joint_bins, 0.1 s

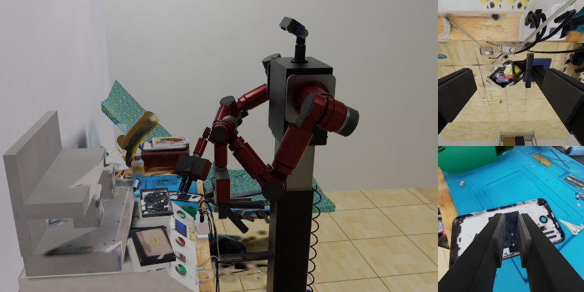R joints 156 -102 -16 52 53 -25 -148, 491 50 41, 40 58 -71, 83 -56 0, 14. L joints -113 -90 106 -117 -12 140 -23, 370 429 139, -2 -2 -100, -1 -100 2, 78. Camera 517 1776 864, -10 -93 -34, -99 10 0

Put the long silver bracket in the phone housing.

129 129 129 131 127 126 130 69 128 128 128 128 128 128 128 254
